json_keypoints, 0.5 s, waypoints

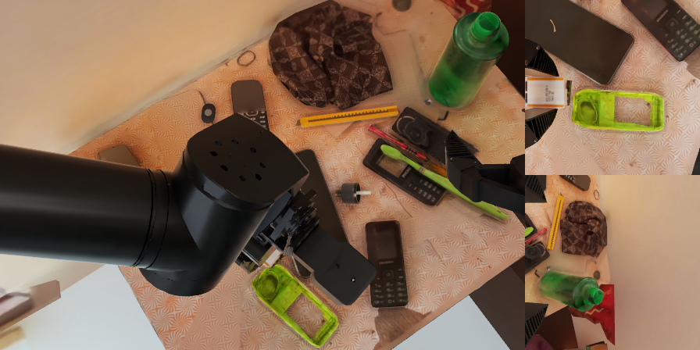R 369 -236 224, 82 9 -57, 13 -99 3, 94. L 323 14 58, 1 1 -100, -59 81 0, 33. Camera 153 52 850, 31 -7 -95, -21 -98 0
{"right": {"points": [270.7, -246.3, 292.4, 361.1, -179.0, 222.0, 375.9, -292.4, 225.6]}, "left": {"points": [322.0, 13.2, 178.3, 306.8, 35.5, 58.4, 338.4, -7.6, 58.3]}}

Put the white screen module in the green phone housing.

{"left": {"points": [235.0, -23.5, 161.6, 222.9, -6.4, 41.6, 246.6, -41.3, 41.6]}}
